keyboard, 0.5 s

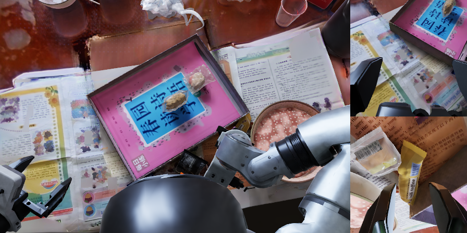R 130 667 92, 17 96 23, -87 3 50, 34. L -226 547 19, 41 61 67, 88 -6 -48, 77. Camera 713, 0 98 21, 100 0 0

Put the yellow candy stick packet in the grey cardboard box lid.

R> d1 f8 w2 L> x1
